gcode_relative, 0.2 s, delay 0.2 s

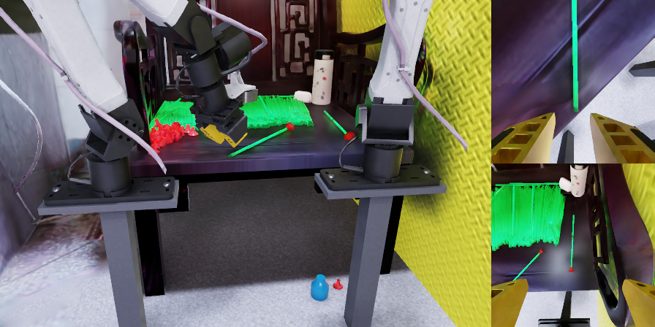R 274 -278 657, 50 -1 -87, -3 -100 -1, 94. L 156 29 381, 28 -27 -92, -71 -71 -1, 34. Camera -581 75 638, 92 -10 -39, -11 -99 0

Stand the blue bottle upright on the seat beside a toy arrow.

T2 G91 G1 X0.0 Y0.0 Z0.0 A0.0 B0.0 C0.0 S34.7
